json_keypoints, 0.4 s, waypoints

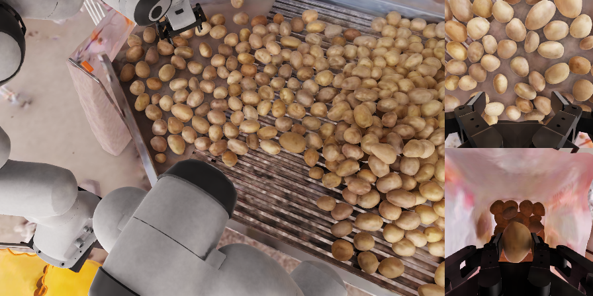R -15 4 -74, -5 -24 -97, -95 -30 12, 37. L 608 239 183, 16 -2 -99, -73 67 -13, 85. Camera 34 -153 995, 32 15 -93, 42 -91 0
{"right": {"points": [-8.2, 32.5, 42.4, 12.4, 12.7, -77.6, -41.7, -4.3, -70.5]}, "left": {"points": [588.8, 241.3, 302.0, 569.4, 274.2, 176.7, 646.1, 203.9, 190.3]}}

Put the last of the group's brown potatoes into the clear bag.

{"right": {"points": [-21.0, 40.2, -85.9, -18.2, 14.3, -203.4, -37.3, 8.7, -200.9]}, "left": {"points": [588.9, 241.4, 301.8, 569.5, 274.3, 176.6, 646.2, 203.8, 190.2]}}
